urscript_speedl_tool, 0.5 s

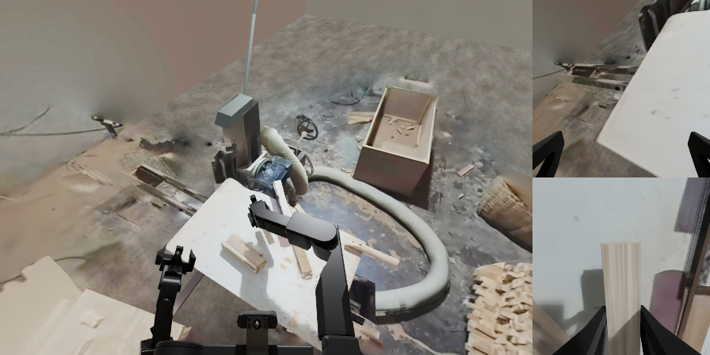R -37 1028 636, 7 97 22, 93 -15 35, 27. L -382 983 482, -13 31 94, 92 39 0, 99. Camera 1117, -1 75 66, 100 2 0

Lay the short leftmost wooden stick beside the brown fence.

speedl(in_tool([0.023, 0.086, 0.074, -0.03, -0.03, 0.19]), a=5) # right
rq_move(229) # right
speedl(in_tool([0.000, 0.000, 0.000, 0.00, 0.00, 0.00]), a=5) # left
rq_move(2) # left
